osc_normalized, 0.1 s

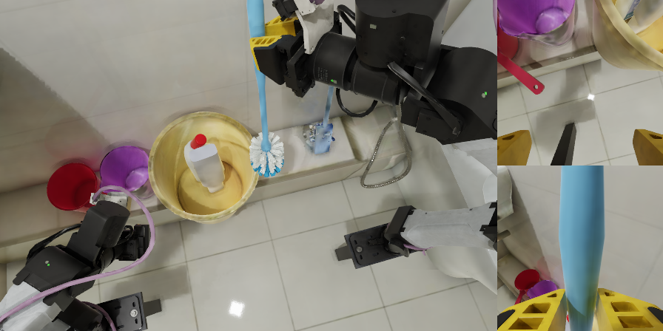R 289 -95 702, 72 60 -33, 63 -78 -3, 20. L 169 234 323, 40 -11 -91, -28 -96 -1, 70. Camera 4 2 1078, 30 -8 -95, -26 -97 0

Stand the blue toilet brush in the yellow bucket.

[-0.039, 0.073, -0.002, -0.002, -0.002, 0.049, 1.00, 0.000, 0.000, 0.000, 0.000, 0.000, 0.000, -0.49]
